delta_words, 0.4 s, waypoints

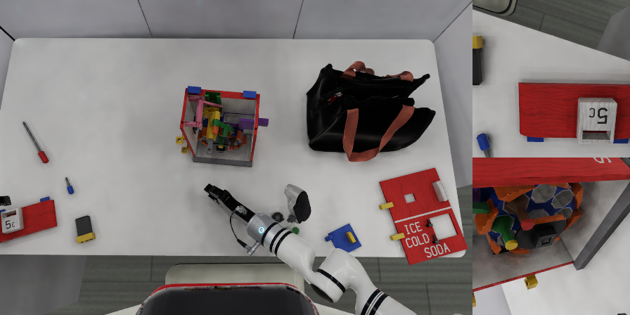R -57 811 126, -70 45 55, 27 88 -38, 24. L -544 769 93, -5 98 17, -96 0 -29, 55. Camera 866, 0 97 25, 100 0 0

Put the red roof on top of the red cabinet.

R right 0 open 1 L right 6 down 52 near 32 tipaway 0 open 1
